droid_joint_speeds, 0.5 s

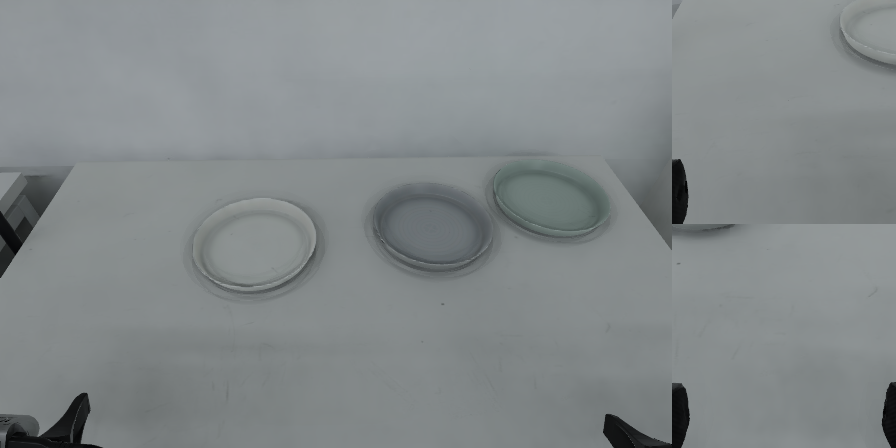R joints 4 10 0 11 28 -7, 160 -269 92, 83 13 -54, 11 -99 -8, 82. L joints -2 -1 1 2 26 -1, 171 306 111, 92 4 -38, 1 -100 -8, 88. Camera 0 26 510, 71 0 -70, 0 -100 0

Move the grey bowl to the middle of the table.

[0.08, 1.24, -0.63, 0.26, -0.09, 0.46, 0.48, 0.00, 0.00, 0.00, 0.00, 0.00, 0.00, 0.00]
